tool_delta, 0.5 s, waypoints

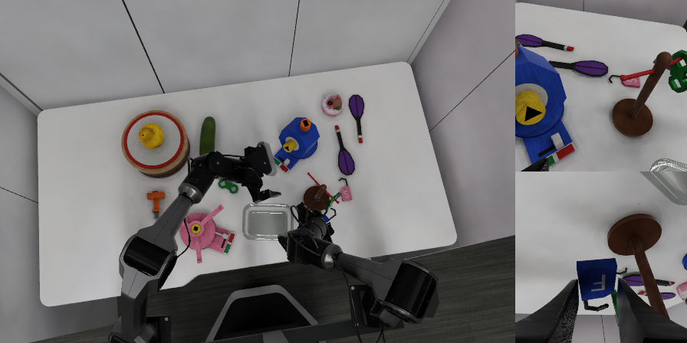R 170 1151 186, 35 85 40, -60 -13 79, 27. L 40 1118 297, 70 71 8, 16 -6 -98, 89. Camera 1257, 0 96 27, 100 0 0

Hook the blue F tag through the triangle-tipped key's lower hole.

R502509500500499501480 L500500500500500500501
